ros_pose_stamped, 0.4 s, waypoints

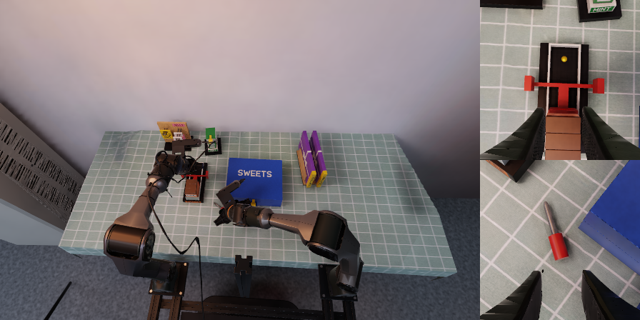R 221 91 79, 36 25 -90, 59 -80 1, 28. L 356 247 170, 43 -2 -90, 3 -100 3, 25. Camera -126 20 1053, 50 3 -86, 2 -100 -2
right_pose: {position: {x: 0.2213, y: 0.0915, z: 0.0788}, orientation: {x: -0.925, y: -0.306, z: -0.214, w: 0.067}}
right_gripper: {position: 0.0285}
left_pose: {position: {x: 0.3564, y: 0.2473, z: 0.1696}, orientation: {x: 0.975, y: 0.016, z: 0.220, w: 0.013}}
left_gripper: {position: 0.0255}

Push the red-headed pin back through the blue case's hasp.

right_pose: {position: {x: 0.2213, y: 0.0914, z: 0.0788}, orientation: {x: -0.925, y: -0.306, z: -0.214, w: 0.067}}
right_gripper: {position: 0.0290}
left_pose: {position: {x: 0.3540, y: 0.2478, z: 0.1687}, orientation: {x: 0.976, y: 0.022, z: 0.215, w: 0.018}}
left_gripper: {position: 0.0264}
